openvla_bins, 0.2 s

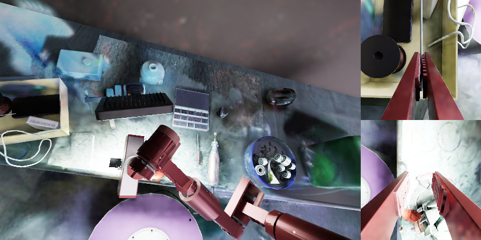R -187 148 595, -38 18 91, 8 -97 23, 27. L -585 -3 463, 24 23 94, 26 92 -29, 2. Base. Head -20 72. Camera 744, 22 -34 -91

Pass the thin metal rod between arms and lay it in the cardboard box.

128 128 128 128 128 128 70 127 130 137 129 129 129 0 128 128 128 128 128
